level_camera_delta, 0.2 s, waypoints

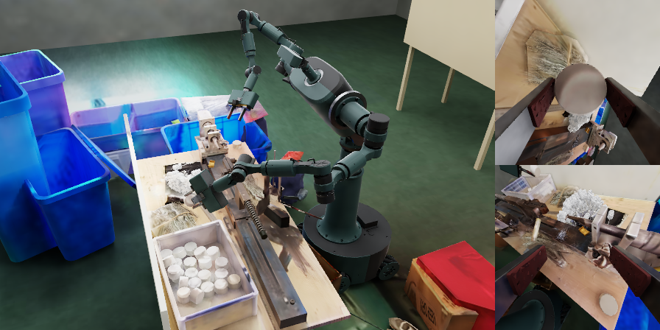R -65 1036 1936, -40 62 -67, -75 20 63, 66. L -218 1073 1324, -67 66 33, -53 -74 41, 48. Camera 1268, 0 56 83, 100 0 0

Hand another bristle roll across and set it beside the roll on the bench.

R500500500500500500499 L506455637529512505489
